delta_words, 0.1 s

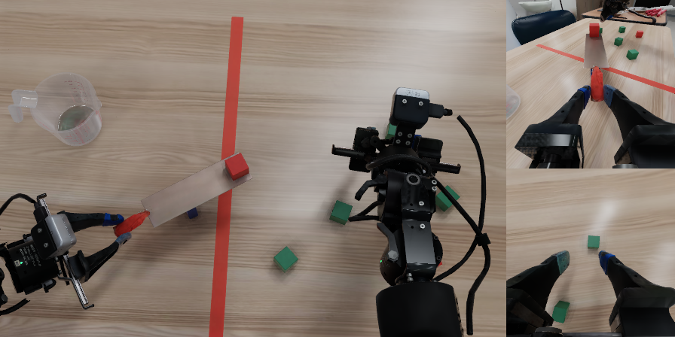R 197 838 333, 11 73 67, 99 0 -16, 44. L -178 841 199, 85 28 44, 45 3 -89, 19. Camera 908, 0 95 32, 100 0 0

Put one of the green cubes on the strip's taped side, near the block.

R right 9 down 8 away 4 cw 2 open 1 L right 0 tipaway 0 close 19
